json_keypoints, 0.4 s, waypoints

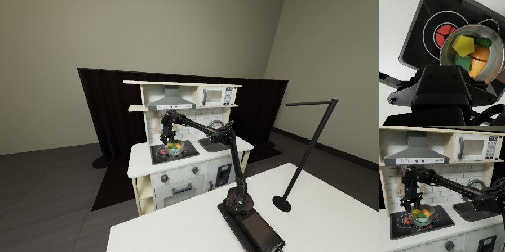R 336 211 96, 13 4 -99, 37 -93 1, 29. Camera -194 343 405, 84 -41 -37, -42 -91 4
{"arm": {"points": [320.4, 206.0, 215.1, 327.0, 233.8, 96.0, 345.2, 188.6, 96.4]}}

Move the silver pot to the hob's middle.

{"arm": {"points": [280.6, 206.6, 240.1, 281.8, 244.8, 120.8, 308.6, 178.6, 121.3]}}
